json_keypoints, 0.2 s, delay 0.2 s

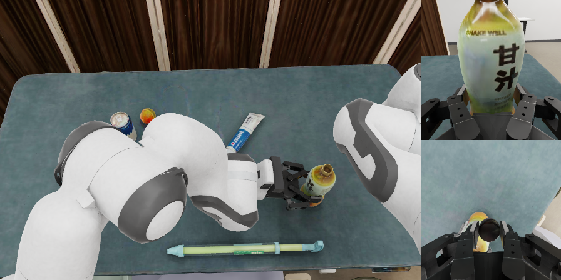R 393 -392 245, -1 1 -100, -87 -49 0, 29. L 390 -311 89, 6 -97 -24, -100 -6 -1, 59. Camera -8 -46 1052, 49 3 -87, 4 -100 -1
{"right": {"points": [393.9, -393.5, 364.5, 414.5, -380.2, 244.5, 371.5, -404.3, 244.6]}, "left": {"points": [382.8, -194.3, 118.5, 350.9, -313.0, 89.1, 430.0, -308.0, 89.9]}}

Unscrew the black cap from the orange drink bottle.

{"right": {"points": [399.7, -415.8, 299.7, 408.9, -413.1, 179.6, 389.4, -417.8, 179.7]}, "left": {"points": [382.6, -190.7, 114.8, 337.6, -309.7, 83.7, 442.4, -303.0, 83.8]}}
